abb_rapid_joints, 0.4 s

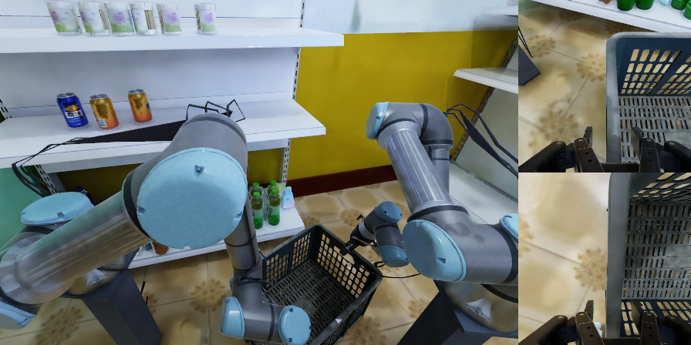R joints 91 -15 143 -232 -79 -39, 328 -296 251, 24 20 -95, -66 75 -1, 53. L joints -174 -148 -115 -25 114 -309, 16 58 247, 37 32 -87, 66 -75 1, 53. Camera -347 15 1086, 82 7 -57, 9 -100 0
T_ROB_R: MoveAbsJ [90.7,-15.1,143.1,-232.1,-78.9,-39.1], vmax, fine, tool0;
T_ROB_R: g_MoveTo 52.7;
T_ROB_L: MoveAbsJ [-174.4,-148.5,-114.6,-25.0,114.0,-309.4], vmax, fine, tool0;
T_ROB_L: g_MoveTo 53.2;

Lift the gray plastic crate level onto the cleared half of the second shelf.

T_ROB_R: MoveAbsJ [90.7,-15.0,142.9,-232.1,-79.1,-39.0], vmax, fine, tool0;
T_ROB_R: g_MoveTo 48.1;
T_ROB_L: MoveAbsJ [-174.2,-148.7,-114.7,-24.7,114.2,-309.3], vmax, fine, tool0;
T_ROB_L: g_MoveTo 48.7;
